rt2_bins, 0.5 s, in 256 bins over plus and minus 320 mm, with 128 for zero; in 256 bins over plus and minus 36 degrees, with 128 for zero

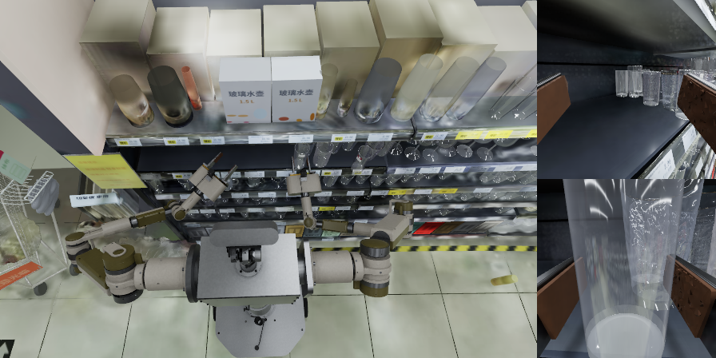R 542 -223 49, 98 7 18, 7 -100 0, 61. L 491 104 133, 69 -68 24, -70 -71 0, 84. Camera -161 -48 1230, 46 -2 -89, -4 -100 0

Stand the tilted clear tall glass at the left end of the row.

0 125 135 135 128 128 163 193 128 128 128 128 128 128 0
